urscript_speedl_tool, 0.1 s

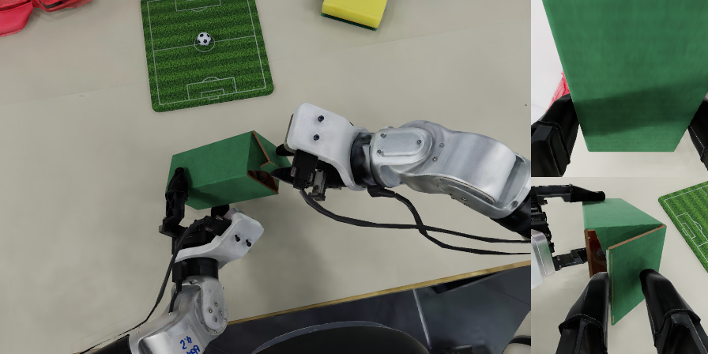R 20 524 213, -75 62 22, 24 -6 97, 24. L -86 605 212, -5 17 98, 60 79 -11, 64. Camera 672, 0 94 35, 100 0 0

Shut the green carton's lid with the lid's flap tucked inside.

speedl(in_tool([-0.007, -0.016, 0.017, -0.52, 0.00, 0.02]), a=5) # right
rq_move(184) # right
speedl(in_tool([-0.005, -0.004, 0.000, 0.00, -0.04, 0.05]), a=5) # left
rq_move(184) # left
